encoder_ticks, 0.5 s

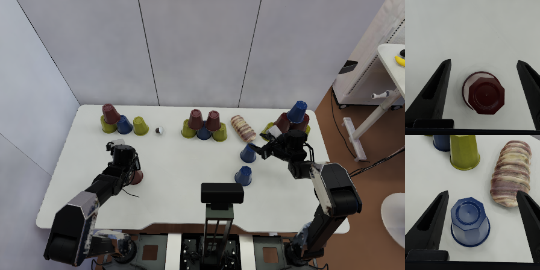R joints 9 100 -41 -32 32 -15, 388 -182 118, 66 63 -41, 69 -72 -1, 72. L joints -10 76 -37 4 19 -18, 291 333 107, 70 19 -69, 26 -97 0, 72. Camera -149 50 962, 55 -1 -83, 1 -100 2
2149,3185,1585,1680,2416,1880,72,1930,2914,1626,2096,2263,1848,72

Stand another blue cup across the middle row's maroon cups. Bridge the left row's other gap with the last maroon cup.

2168,3222,1639,1588,2437,1865,72,1880,2880,1681,2081,2296,1817,72
